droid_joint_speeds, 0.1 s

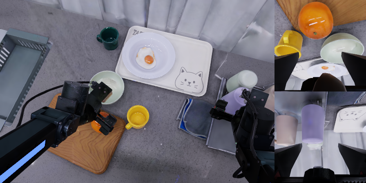R joints -1 103 47 16 12 11, 447 -278 169, 73 -20 -65, 26 97 0, 84. L joints -9 109 57 -11 11 19, 399 151 124, 39 -25 -88, 53 85 -1, 84. Camera 232 15 778, 35 3 -93, 12 -99 1

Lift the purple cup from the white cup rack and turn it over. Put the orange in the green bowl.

[-0.16, 0.09, 0.03, 0.08, -0.10, -0.10, 0.01, 0.08, -0.09, -0.23, -0.01, 0.04, 0.33, 0.00]
